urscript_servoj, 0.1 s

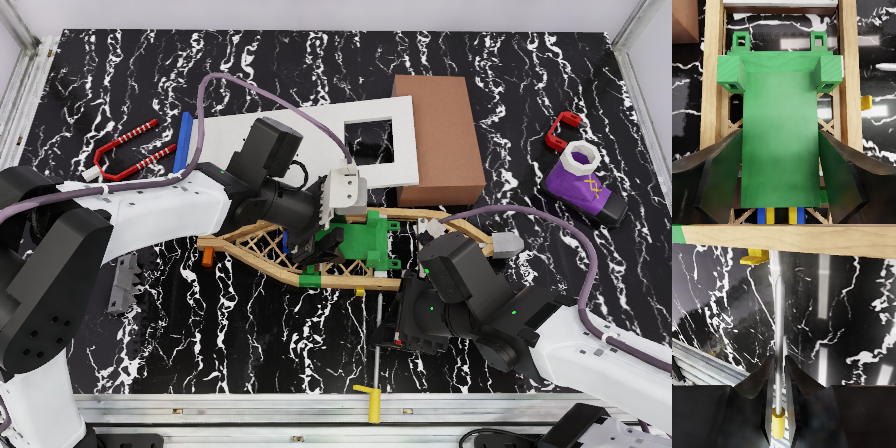R joints 39 72 26 -11 -14 51, 162 -88 34, 27 51 -82, -7 -84 -54, 6. L joints -35 115 67 -5 45 41, 310 -29 37, -5 -82 -57, -100 4 2, 58. Camera -10 -11 724, 45 -1 -89, 0 -100 1
servoj([0.6756, 1.2568, 0.4625, -0.1980, -0.2441, 0.8928]) # right
rq_move(236) # right
servoj([-0.6104, 2.0016, 1.1609, -0.0832, 0.7825, 0.7142]) # left
rq_move(82) # left

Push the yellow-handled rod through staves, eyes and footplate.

servoj([0.6432, 1.2847, 0.4649, -0.1795, -0.2802, 0.8549]) # right
rq_move(255) # right
rq_move(122) # left
